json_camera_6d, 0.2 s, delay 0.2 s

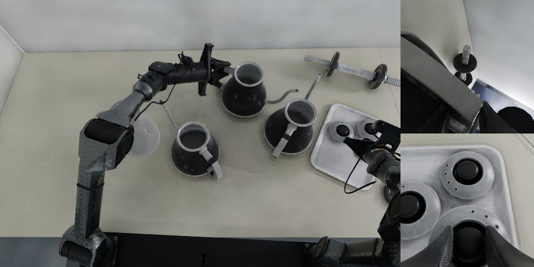R 510 42 826, 38 -17 91, 84 47 -26, 29. L 77 -205 864, 88 -20 43, 12 -78 -61, 27. Camera 869, -3 -40 -92
{"right": {"position": [0.510, 0.042, 0.826], "rotation": [0.383, -0.867, -0.320, 0.844, 0.469, -0.260], "gripper": 0.029}, "left": {"position": [0.077, -0.205, 0.864], "rotation": [-0.462, -0.589, 0.663, 0.124, -0.783, -0.610], "gripper": 0.027}}

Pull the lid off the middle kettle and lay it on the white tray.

{"right": {"position": [0.515, 0.056, 0.849], "rotation": [0.396, -0.857, -0.329, 0.830, 0.488, -0.270], "gripper": 0.000}, "left": {"position": [0.077, -0.205, 0.864], "rotation": [-0.461, -0.590, 0.663, 0.124, -0.783, -0.610], "gripper": 0.000}}
